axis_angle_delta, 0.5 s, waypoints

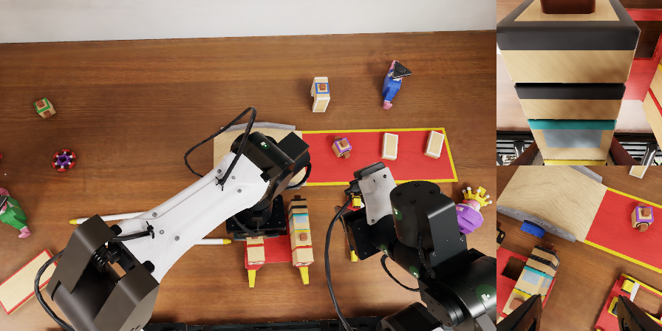R 216 -156 203, 60 25 -76, 39 -92 0, 50. L 189 12 116, -26 0 -97, 4 -100 -1, 31. Camera 66 30 793, 36 -1 -93, -3 -100 0

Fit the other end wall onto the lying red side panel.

right position: 0.0 0.0 0.0; gripper: 5.0
left position: -0.3 0.0 -1.0; rotation: 0.72 0.59 -0.37 0.9; gripper: 0.0
